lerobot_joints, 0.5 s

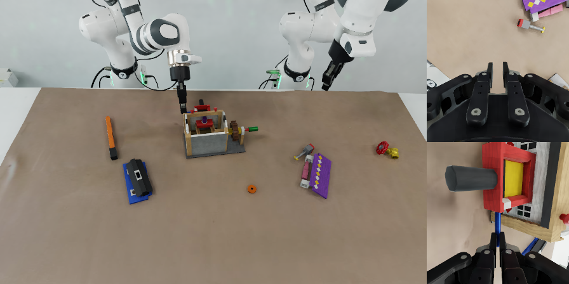R joints 30 -18 17 -161 -93 155 37, 336 -114 75, 72 9 -69, 68 9 72, 6. L joints -16 -32 5 -136 2 105 -58, 383 368 251, 0 0 -100, 76 -65 0, 17. Camera 1073 -34 853, -60 3 -80, 2 100 3
{"right_j1.pos": 29.5, "right_j2.pos": -18.1, "right_j3.pos": 17.4, "right_j4.pos": -160.8, "right_j5.pos": -93.2, "right_j6.pos": 155.1, "right_j7.pos": 37.2, "right_grip.pos": 7, "left_j1.pos": -16.0, "left_j2.pos": -32.2, "left_j3.pos": 5.2, "left_j4.pos": -136.2, "left_j5.pos": 2.3, "left_j6.pos": 104.6, "left_j7.pos": -58.3, "left_grip.pos": 20}

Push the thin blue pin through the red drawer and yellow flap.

{"right_j1.pos": 30.4, "right_j2.pos": -16.2, "right_j3.pos": 18.7, "right_j4.pos": -159.0, "right_j5.pos": -91.3, "right_j6.pos": 153.6, "right_j7.pos": 36.6, "right_grip.pos": 0, "left_j1.pos": -16.0, "left_j2.pos": -32.2, "left_j3.pos": 5.2, "left_j4.pos": -136.2, "left_j5.pos": 2.3, "left_j6.pos": 104.6, "left_j7.pos": -58.3, "left_grip.pos": 20}
